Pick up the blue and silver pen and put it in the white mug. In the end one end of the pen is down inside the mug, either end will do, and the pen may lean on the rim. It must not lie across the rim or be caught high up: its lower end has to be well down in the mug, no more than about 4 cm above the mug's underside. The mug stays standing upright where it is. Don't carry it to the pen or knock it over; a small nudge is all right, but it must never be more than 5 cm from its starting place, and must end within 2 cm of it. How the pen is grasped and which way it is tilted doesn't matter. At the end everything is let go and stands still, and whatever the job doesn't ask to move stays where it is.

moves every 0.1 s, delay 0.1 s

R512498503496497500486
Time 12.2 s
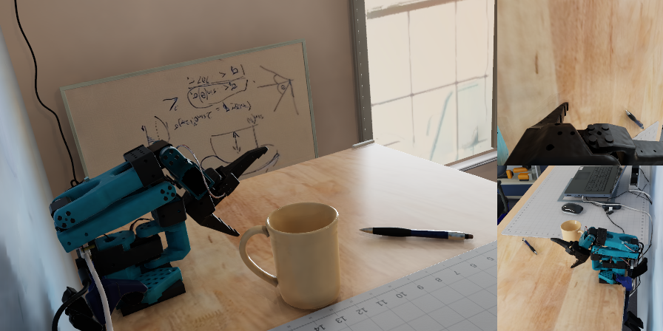C518 R491572394547585525420553471114

R527493506494495497486
R533491505491493497470
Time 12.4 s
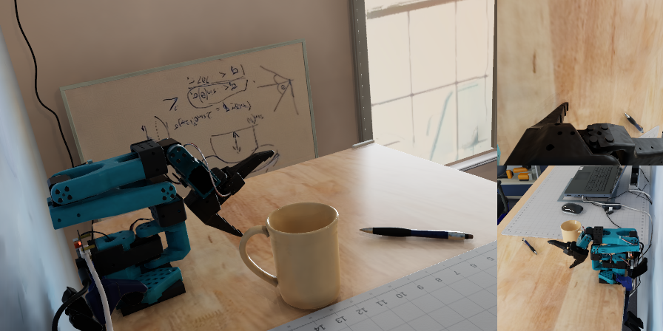C518 R493572395545586523421550465106

R536491504491492498478
R528492503495495498486
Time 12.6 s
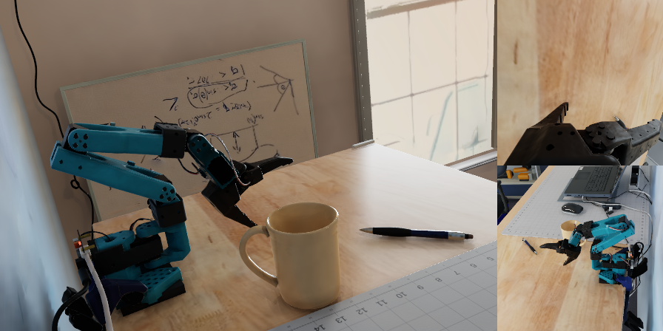C518 R500571396543588519424547456089

R528492502494494497477
R535493501492491498479
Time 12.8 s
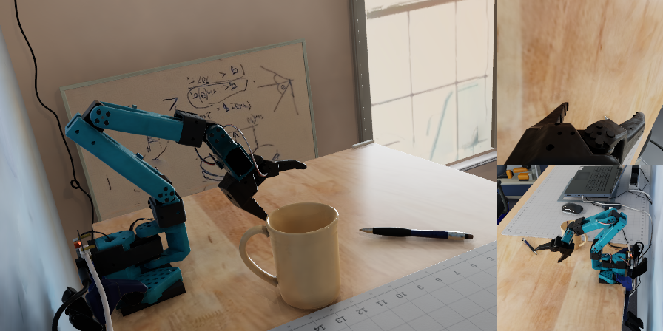C518 R505570397542589517426544449078

R527494500495495497486
R527495498495494498477
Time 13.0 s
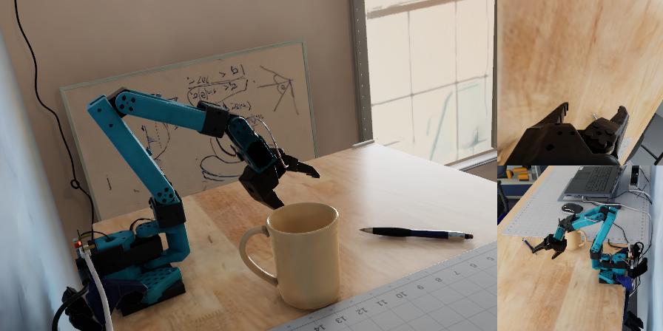C518 R511569397542590515431542442062

R534498495491490500479
R524496497495495498487
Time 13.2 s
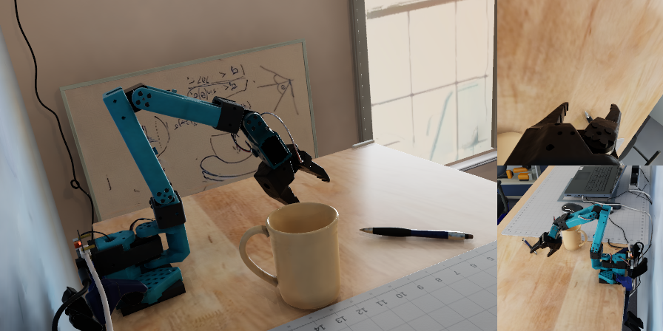C518 R517569397541590513435539434049

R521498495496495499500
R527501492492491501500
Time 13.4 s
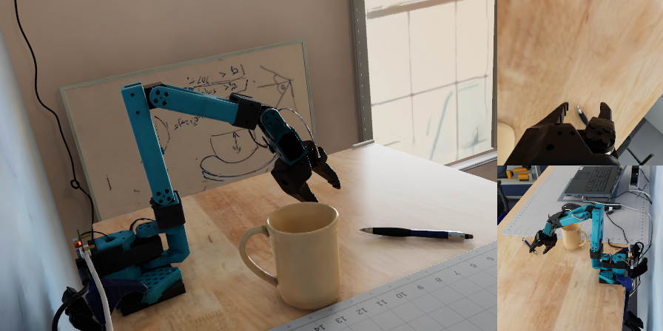C518 R521569396540591512439536429041

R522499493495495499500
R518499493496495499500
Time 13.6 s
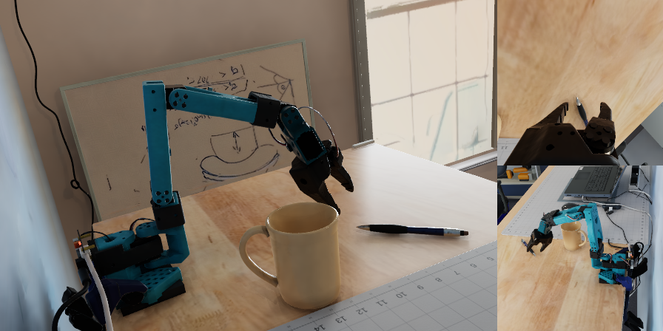C518 R526569395538592509444531423041

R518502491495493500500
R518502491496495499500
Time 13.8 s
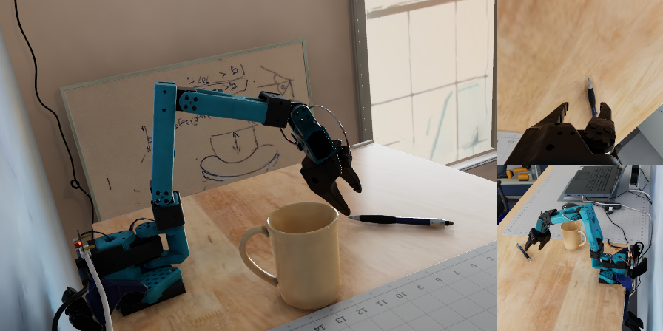C518 R529570394537593508448528419041

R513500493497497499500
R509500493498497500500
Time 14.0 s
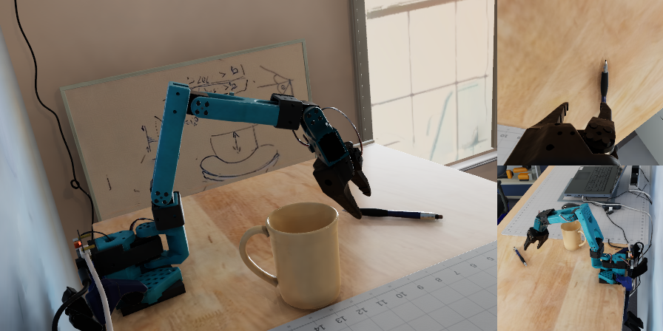C518 R532571393536593507452525416041

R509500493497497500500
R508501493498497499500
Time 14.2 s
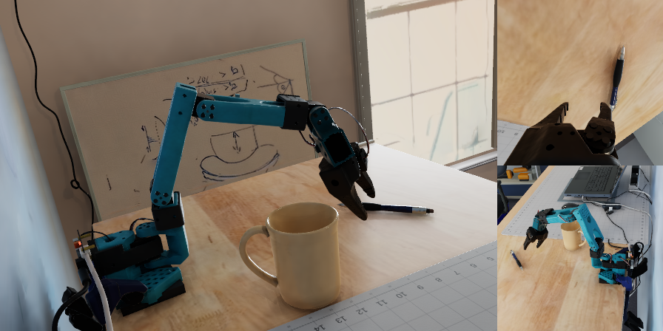C518 R533571391535594506454522414041

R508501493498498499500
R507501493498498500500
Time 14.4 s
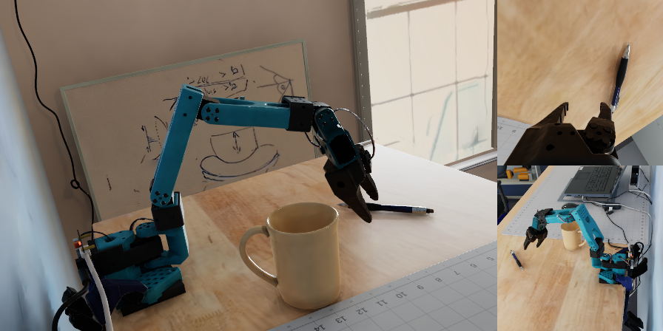C518 R534572390534594505457521412041

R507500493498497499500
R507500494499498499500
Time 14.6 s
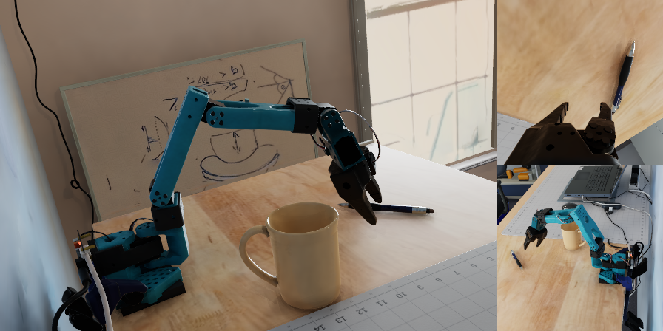C518 R535572390533594505460519410041

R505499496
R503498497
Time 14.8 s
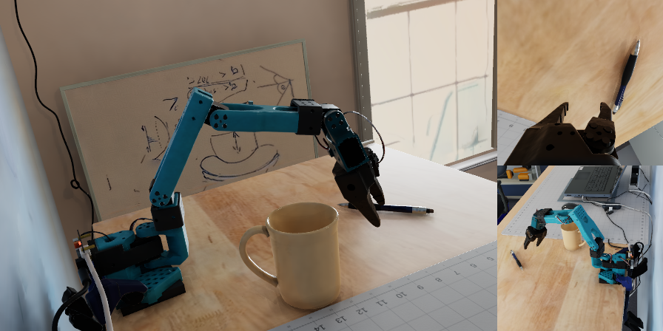C518 R536573389533594504461518410041

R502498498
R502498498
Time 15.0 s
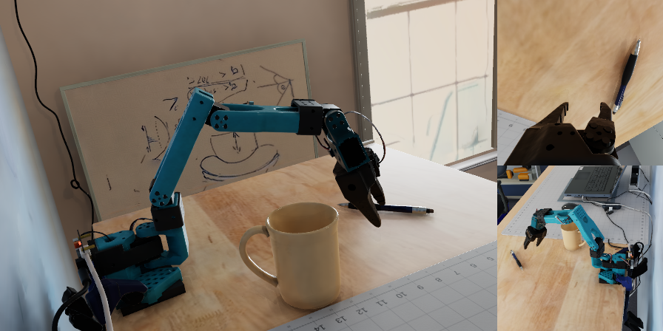C518 R536573389533594504461518410041

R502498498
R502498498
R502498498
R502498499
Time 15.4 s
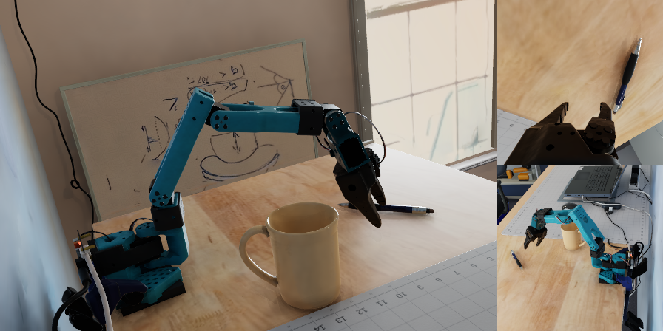C518 R536573388533594504461518410041

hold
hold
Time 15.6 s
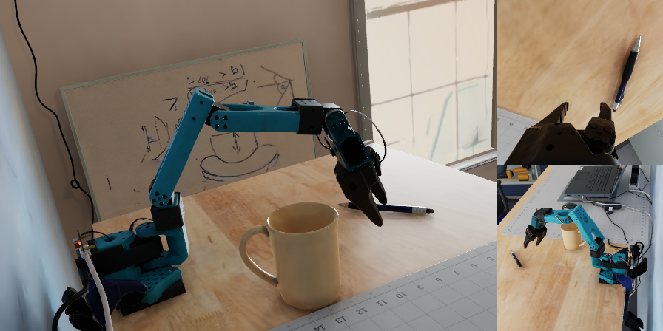C518 R537572388534594504461518410041

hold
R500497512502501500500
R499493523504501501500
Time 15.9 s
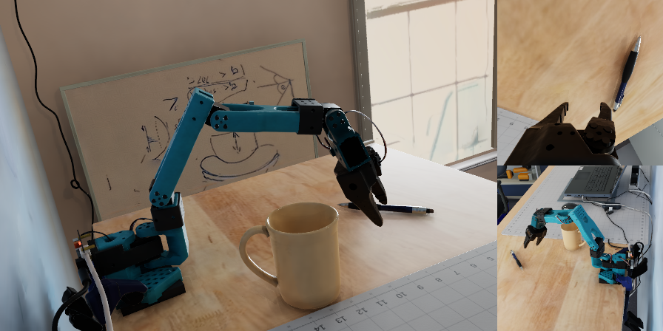C518 R537572388534594504460519410041

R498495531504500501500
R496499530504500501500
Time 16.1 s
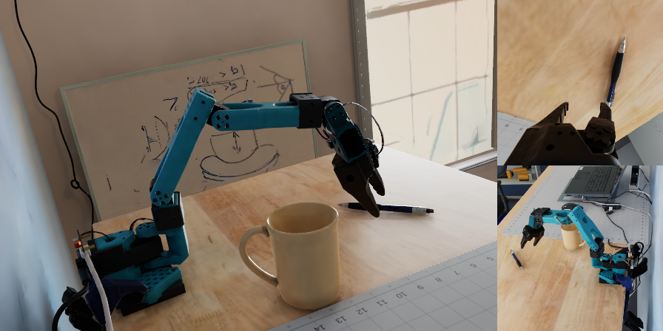C518 R537570393534594506459521411041

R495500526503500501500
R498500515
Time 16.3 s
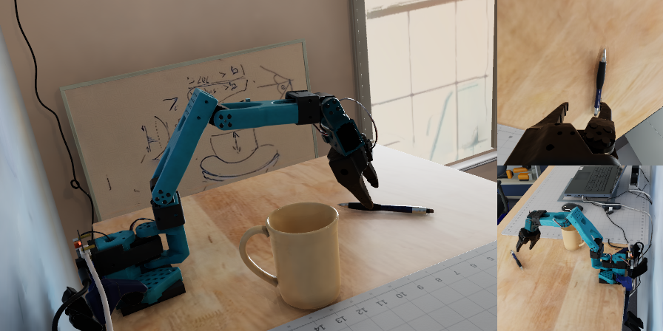C518 R536570399534594509458523412041

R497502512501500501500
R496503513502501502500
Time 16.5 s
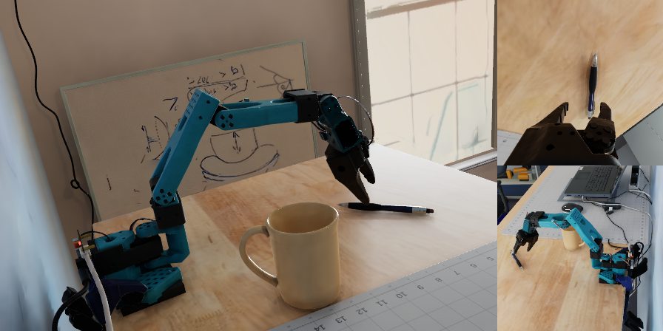C518 R536570402534594510458524413041

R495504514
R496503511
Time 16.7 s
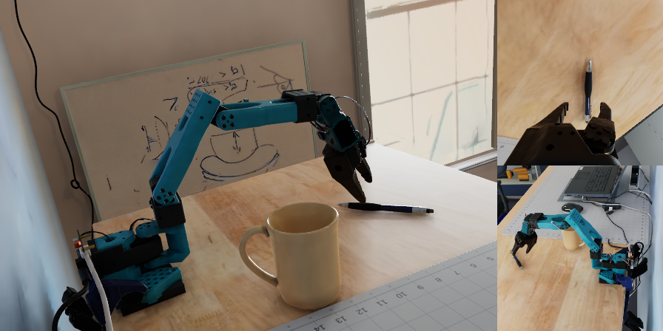C518 R535570404533594511457525413041

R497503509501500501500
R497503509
